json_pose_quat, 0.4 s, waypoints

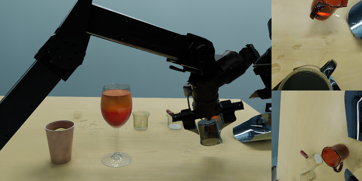R 369 -319 175, 72 17 -67, -64 -21 -74, 80. L 268 -189 74, 51 -25 -82, -10 -97 23, 50. Camera -332 -7 320, 97 2 -23, 2 -100 0
{"right": {"position": [0.369, -0.319, 0.175], "rotation": [0.313, -0.731, 0.547, -0.262], "gripper": 0.080}, "left": {"position": [0.268, -0.189, 0.074], "rotation": [0.126, 0.955, -0.015, 0.269], "gripper": 0.050}}

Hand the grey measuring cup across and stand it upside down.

{"right": {"position": [0.352, -0.355, 0.157], "rotation": [0.238, -0.736, 0.595, -0.218]}, "left": {"position": [0.238, -0.212, 0.034], "rotation": [0.029, 0.944, -0.112, 0.308], "gripper": 0.007}}
